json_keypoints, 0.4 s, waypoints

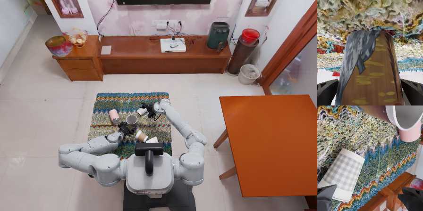R 532 72 139, 35 62 -70, 6 73 68, 77. L 439 175 57, 76 -44 -47, 49 87 -1, 69. Camera -163 -47 1362, 51 0 -86, -1 -100 -1
{"right": {"points": [490.8, -3.1, 222.7, 529.5, 36.4, 105.7, 535.0, 107.4, 171.7]}, "left": {"points": [346.8, 227.3, 113.9, 460.6, 213.3, 56.8, 416.6, 135.7, 57.8]}}

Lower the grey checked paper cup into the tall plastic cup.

{"right": {"points": [516.2, 5.0, 212.8, 536.3, 19.4, 85.5, 583.2, 87.8, 138.8]}, "left": {"points": [346.9, 227.3, 113.9, 460.2, 212.3, 57.1, 417.4, 136.7, 58.0]}}
